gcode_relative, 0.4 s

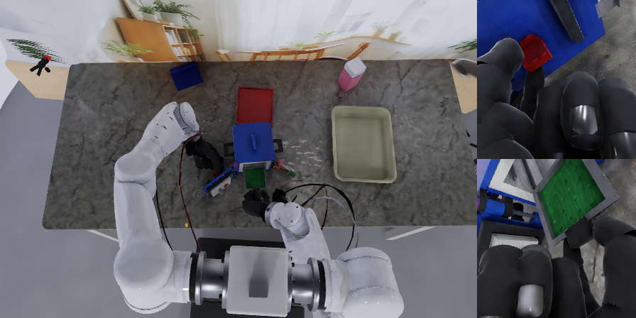R 300 -10 55, 66 -12 -74, 1 -99 16, 24, tips -9 -126 211, -1 -152 198, -25 -123 111, 3 -113 108, 6 -116 93. L 370 121 75, -61 -79 5, -5 -2 -100, 16, tips 21 142 194, 29 163 184, -4 137 98, 19 125 96, 23 129 78. Camera -14 32 1277, 34 2 -94, 4 -100 0

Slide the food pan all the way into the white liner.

T1 G91 G1 X9.9 Y0.8 Z0.2 A0.0 B0.0 C0.0 S0.0
T2 G91 G1 X0.0 Y0.0 Z0.0 A0.0 B0.0 C0.0 S18.6
